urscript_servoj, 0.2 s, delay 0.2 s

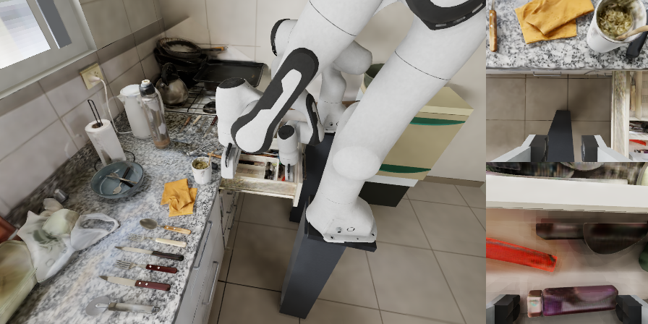R joints 52 54 2 -145 -21 186 116, 128 -45 -141, -20 -15 -97, 7 -99 14, 78. L joints -11 -16 9 -169 5 152 34, 328 285 165, 0 0 -100, 7 -100 0, 26. Camera 169 837 694, 17 -73 -67, -97 -23 0
servoj([0.9058, 0.9452, 0.0352, -2.5358, -0.3673, 3.2450, 2.0240]) # right
rq_move(0) # right
servoj([-0.1892, -0.2851, 0.1490, -2.9444, 0.0884, 2.6596, 0.5940]) # left
rq_move(169) # left

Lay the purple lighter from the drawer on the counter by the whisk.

servoj([0.9000, 0.9589, 0.0253, -2.5403, -0.3765, 3.2681, 2.0125]) # right
rq_move(1) # right
